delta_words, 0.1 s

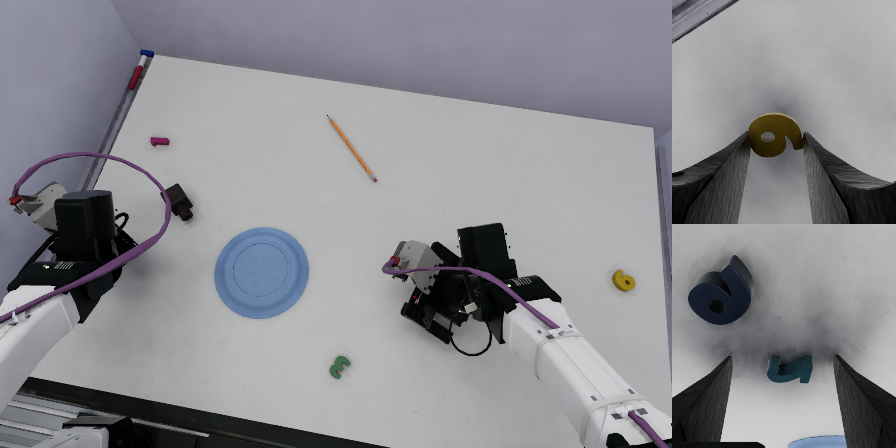R 176 761 149, -40 89 23, -47 2 -88, 83. L -392 715 231, -51 70 50, 69 -2 72, 37. Camera 779, 0 93 36, 100 0 0

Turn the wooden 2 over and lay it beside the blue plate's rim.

R left 6 up 1 near 2 tipleft 2 close 1 L right 35 down 7 near 6 tipnear 2 ccw 6 close 37
